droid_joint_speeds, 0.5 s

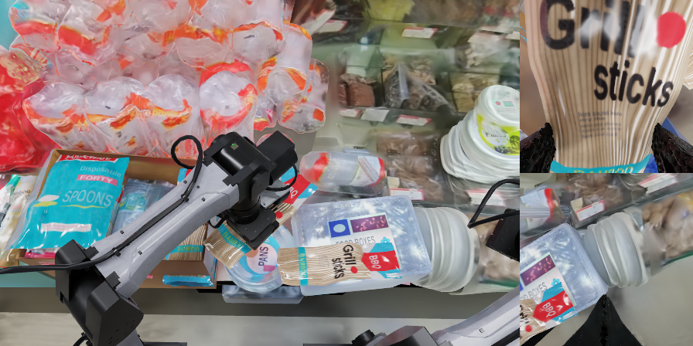R joints -59 79 92 -82 -21 -29, 198 -436 1013, 49 -10 -87, -41 -90 -12, 0. L joints -44 104 102 -89 2 -1, 233 2 922, -3 -1 -100, -68 -73 3, 71. Camera -8 -20 1587, 48 -1 -88, 1 -100 1

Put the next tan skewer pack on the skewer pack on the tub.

[0.00, 0.00, 0.00, 0.00, 0.00, 0.00, 1.00, -0.26, 0.28, 0.26, 0.01, 0.00, 0.25, 0.36]
